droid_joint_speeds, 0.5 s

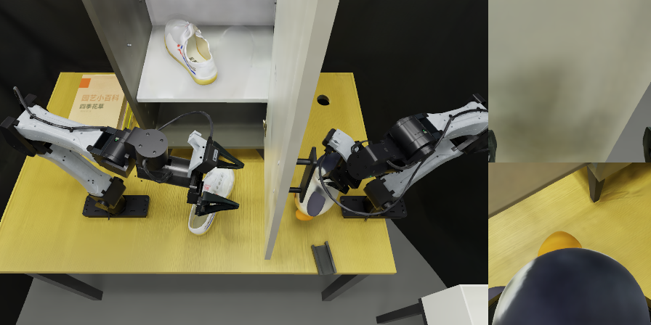R joints 115 49 63 -80 30 50, 11 -221 243, 32 52 -79, 85 -53 -1, 79. L joints -110 67 66 -13 -13 -10, -101 20 378, -12 -97 -22, -99 9 12, 97. Camera -414 0 998, 51 0 -86, 0 -100 0

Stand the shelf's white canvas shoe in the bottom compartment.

[0.00, 0.00, 0.00, 0.00, 0.00, 0.00, 0.61, 0.09, 0.17, 0.24, -0.47, -0.42, -0.40, 0.00]
